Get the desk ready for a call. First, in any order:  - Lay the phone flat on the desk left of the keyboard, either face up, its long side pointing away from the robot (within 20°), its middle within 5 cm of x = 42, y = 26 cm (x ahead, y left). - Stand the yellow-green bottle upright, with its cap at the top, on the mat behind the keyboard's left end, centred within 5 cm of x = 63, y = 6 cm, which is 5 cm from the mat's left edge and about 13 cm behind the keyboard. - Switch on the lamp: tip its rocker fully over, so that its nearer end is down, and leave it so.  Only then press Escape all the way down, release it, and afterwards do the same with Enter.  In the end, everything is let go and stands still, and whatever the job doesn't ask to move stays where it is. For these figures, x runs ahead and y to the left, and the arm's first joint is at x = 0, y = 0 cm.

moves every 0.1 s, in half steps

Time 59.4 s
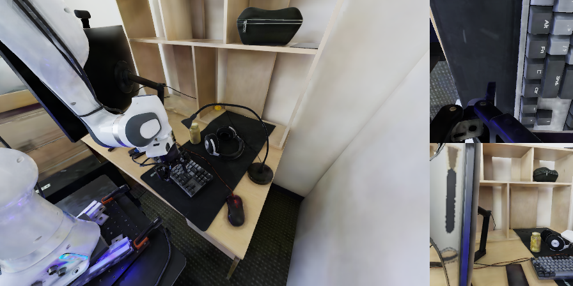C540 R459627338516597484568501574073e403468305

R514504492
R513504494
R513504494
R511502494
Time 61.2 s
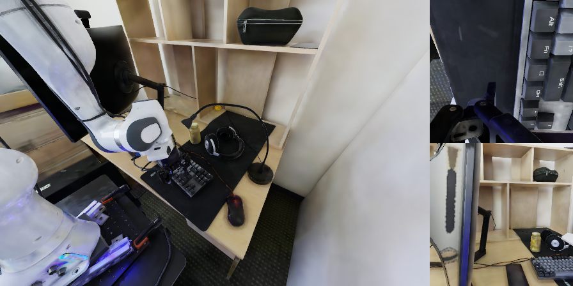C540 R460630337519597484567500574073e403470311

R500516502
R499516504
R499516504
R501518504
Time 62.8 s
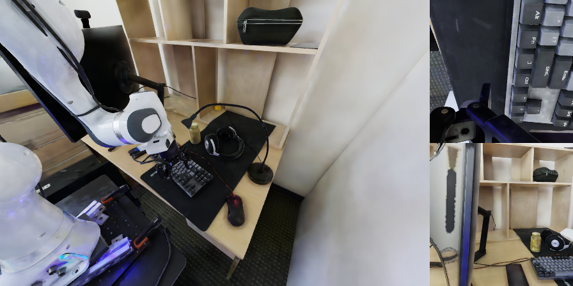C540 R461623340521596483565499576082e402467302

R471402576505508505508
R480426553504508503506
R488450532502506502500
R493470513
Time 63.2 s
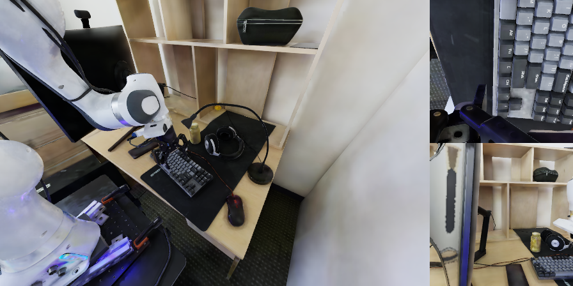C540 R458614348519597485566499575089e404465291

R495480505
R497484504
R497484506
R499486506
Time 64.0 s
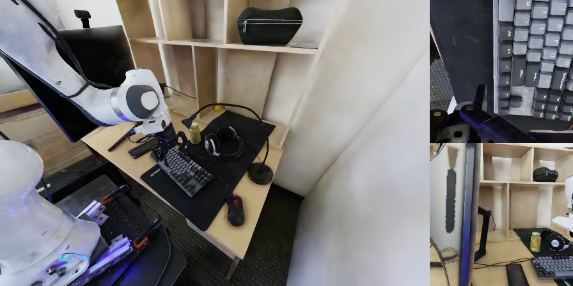C540 R457612349518597484567499574089e405464288

hold
R503502496
hold
hold
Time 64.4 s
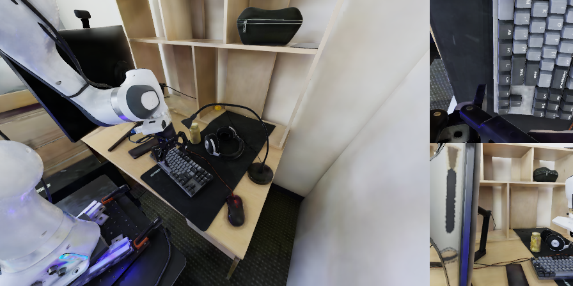C540 R458612348518597484568499574089e405464287

hold
hold
hold
hold
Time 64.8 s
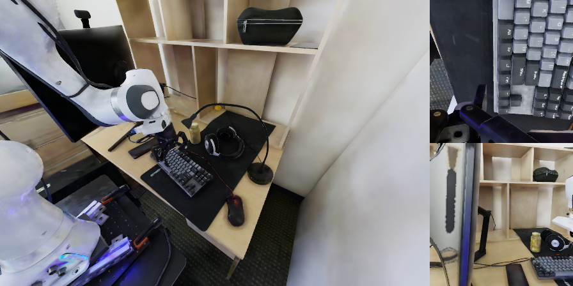C540 R458612348518597484568499574089e405464287

hold
hold
hold
hold
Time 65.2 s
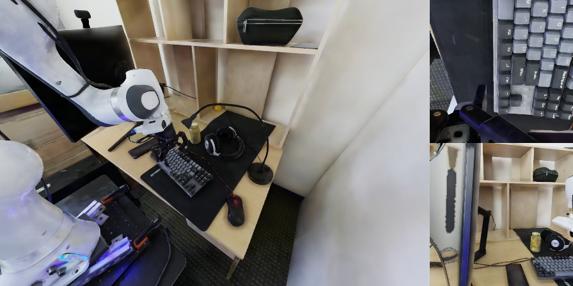C540 R458612348518597484568499574089e405464287

hold
hold
hold
hold
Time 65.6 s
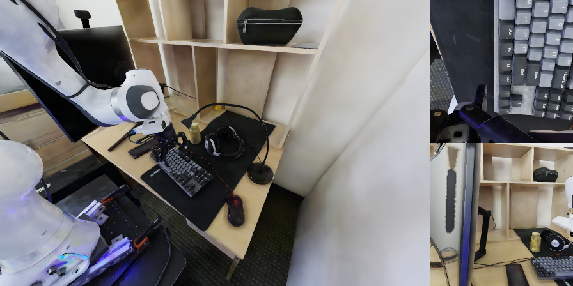C540 R458612348518597484568499574089e405464287

done
